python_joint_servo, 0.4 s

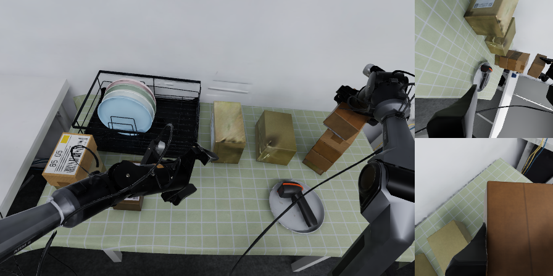R joints -24 114 -107 -12 54 31, 459 -551 276, 46 -38 -80, -75 -66 -11, 82. L joints -43 92 -61 -64 17 -25, 287 -71 249, 37 -75 -55, 32 -46 83, 99. Camera 0 4 765, 60 -16 -79, -12 -99 11
right.servo_j([-0.420, 1.982, -1.869, -0.215, 0.950, 0.536])
right.gripper.move(0.082)
left.servo_j([-0.754, 1.605, -1.066, -1.112, 0.288, -0.433])
left.gripper.move(0.099)

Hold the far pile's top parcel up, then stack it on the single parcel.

right.servo_j([-0.439, 1.802, -1.621, 0.152, 0.803, 0.465])
right.gripper.move(0.042)
left.servo_j([-0.735, 1.713, -1.284, -1.199, 0.469, -0.593])
left.gripper.move(0.100)
